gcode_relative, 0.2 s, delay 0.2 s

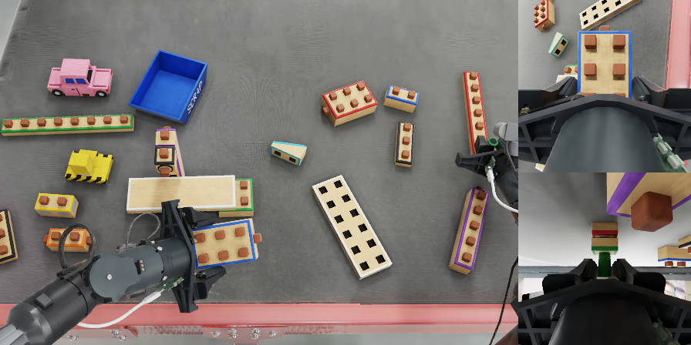R 455 -488 58, 86 -13 -50, 14 99 -1, 18. L 253 37 100, 43 -61 -67, -89 -15 -43, 63. Camera -6 -4 840, 46 -5 -88, -4 -100 3

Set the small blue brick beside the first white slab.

T1 G91 G1 X-0.4 Y-0.3 Z-0.8 A-0.1 B0.1 C0.1 S0.0
T2 G91 G1 X0.0 Y0.0 Z0.0 A0.0 B0.0 C0.0 S22.4
